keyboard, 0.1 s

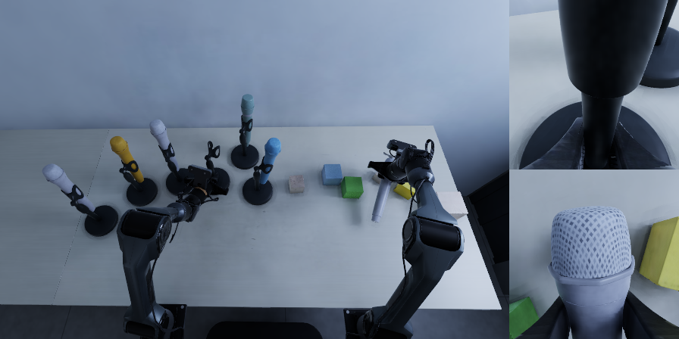R 434 877 449, 9 96 25, 92 2 -39, 38. L -181 923 487, 27 50 82, 95 0 -31, 16. Camera 967, -3 87 48, 100 3 0

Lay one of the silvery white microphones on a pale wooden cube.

R> x38 L> x16
